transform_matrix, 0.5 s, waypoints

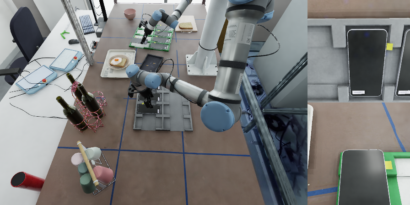R 539 -278 50, 47 -8 -88, -16 -99 0, 76. L 410 492 98, -32 -1 -95, -1 -100 1, 88. Camera 369 1127 995, 3 -58 -82, -100 -4 -1
right matrix: 0.865 -0.162 0.474 0.539 -0.142 -0.987 -0.077 -0.278 0.481 0.000 -0.877 0.050; gripper: 0.076
left matrix: 0.946 -0.006 -0.323 0.410 -0.008 -1.000 -0.006 0.492 -0.323 0.008 -0.946 0.098; gripper: 0.088

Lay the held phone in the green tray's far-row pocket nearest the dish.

right matrix: 0.865 -0.167 0.474 0.540 -0.144 -0.986 -0.084 -0.281 0.481 0.004 -0.877 0.050; gripper: 0.036
